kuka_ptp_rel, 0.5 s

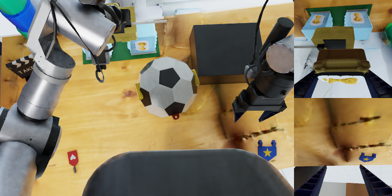R joints -50 -68 53 -91 -91 90 -59, 270 -305 113, -30 10 -95, 0 -99 -10, 77. L joints -54 18 -15 -96 17 100 -125, 542 107 252, 51 -3 -86, 0 100 -3, 90. Camera 139 2 888, 26 -1 -97, -4 -100 0

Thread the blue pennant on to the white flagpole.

R: PTP_REL {A1 6.65, A2 -0.16, A3 4.21, A4 9.70, A5 3.06, A6 -2.82, A7 -8.98}
R: GRIP(77.8)
L: PTP_REL {A1 -1.52, A2 1.48, A3 -4.86, A4 5.11, A5 0.62, A6 -3.55, A7 -5.00}
L: GRIP(49.4)
